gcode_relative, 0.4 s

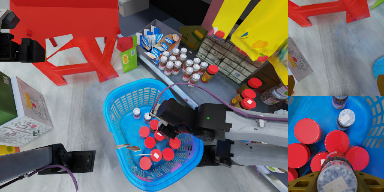R 124 -94 191, 26 28 -92, 80 -59 5, 34. L 277 351 435, 47 0 -88, -2 -100 -1, 93. Camera -13 8 694, 49 -4 -87, -4 -100 2

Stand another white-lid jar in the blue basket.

T1 G91 G1 X-0.5 Y-0.1 Z0.9 A0.0 B0.0 C0.0 S0.0
